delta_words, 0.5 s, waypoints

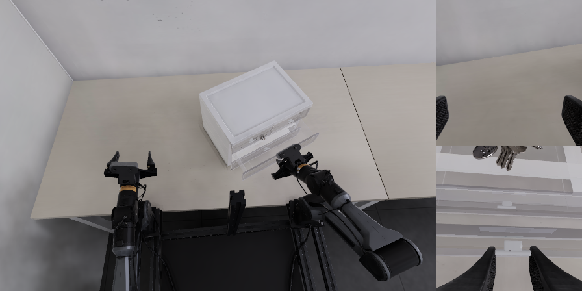R 230 865 379, -28 72 64, 87 -9 48, 28. L -308 770 358, -11 21 97, 98 18 7, 99. Camera 968, -2 89 46, 100 2 0

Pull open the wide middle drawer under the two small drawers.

R up 5 away 2 tipaway 1 ccw 1 tipright 1 open 17
